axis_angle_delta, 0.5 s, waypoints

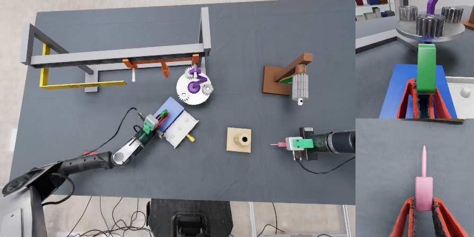R 294 -379 62, -2 40 -92, 100 0 -2, 15. L 421 84 67, 72 -65 -24, -67 -74 -1, 10. Camera 304 -8 717, 15 7 -99, -2 -100 -7

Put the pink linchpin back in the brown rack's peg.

right position: 2.8 -0.7 3.5; rotation: -0.43 -0.57 0.70 29.2; gripper: 0.0
left position: 0.0 0.0 0.0; rotation: -0.59 0.69 0.42 0.1; gripper: 0.0
